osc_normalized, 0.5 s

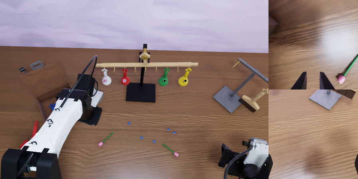R 203 -299 184, 76 -15 -63, -20 -98 0, 96. L 336 226 100, 13 3 -99, -27 -96 -6, 18. Camera 66 59 849, 47 -1 -88, 1 -100 2

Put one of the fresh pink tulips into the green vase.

[0.000, 0.000, 0.000, 0.000, 0.000, 0.000, -0.99, -0.174, -0.276, -0.033, 0.020, 0.151, -0.485, 0.62]
